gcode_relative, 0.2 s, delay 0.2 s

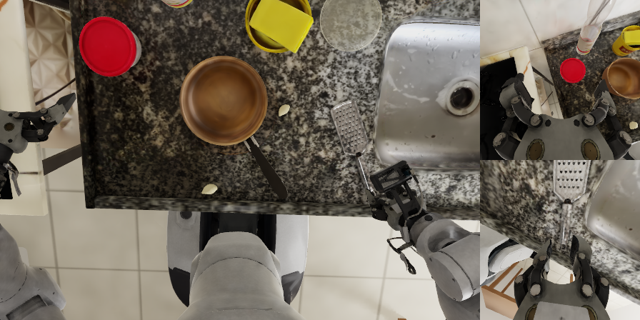R 236 -288 58, 19 27 -94, 45 -88 -16, 36. L 455 343 242, 79 -21 -58, -28 -96 -2, 121. Camera 472 24 767, -25 -1 -97, 4 -100 0

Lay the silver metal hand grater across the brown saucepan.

T1 G91 G1 X0.0 Y0.1 Z-0.3 A0.0 B0.0 C0.0 S35.2
